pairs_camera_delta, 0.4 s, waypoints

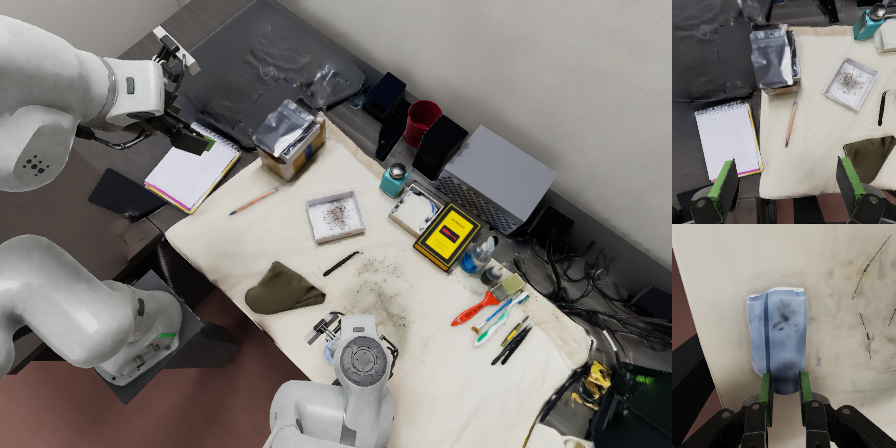R 44 317 890, 1 35 94, 69 -68 25, 26. L -247 -167 697, 30 -1 95, 72 66 -22, 87. Camera 987, 0 -33 -94

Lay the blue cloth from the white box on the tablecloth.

R: position x=+12 y=-10 z=+14 rotation rx=+1.4 ry=-0.5 rz=-1.4 grip=-26
